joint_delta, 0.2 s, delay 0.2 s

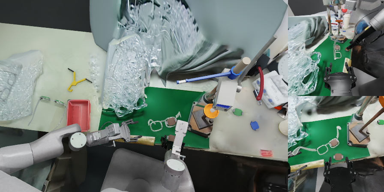R joints -14 4 -37 -126 59 59 -78, 309 -67 54, 53 2 -85, 4 -100 -1, 62. L joints -2 69 56 -114 -39 -10 -7, 306 97 50, 49 -78 -38, -85 -53 0, 58. Camera 195 28 1003, 27 8 -96, 30 -96 0

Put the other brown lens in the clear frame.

R515527491555461450565501 L500500500500500500500502
